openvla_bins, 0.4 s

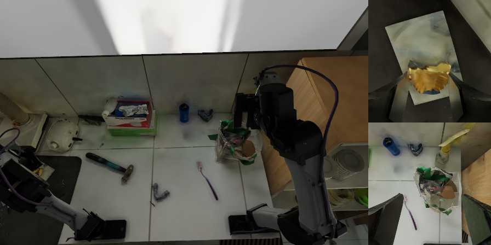R 211 -29 692, -3 -41 91, 100 -4 2, 87. L -680 220 993, -26 21 94, 73 -60 34, 55. Camera 991, 0 -51 -86

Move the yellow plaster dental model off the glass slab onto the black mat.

128 128 128 128 128 128 255 129 128 128 129 129 127 41
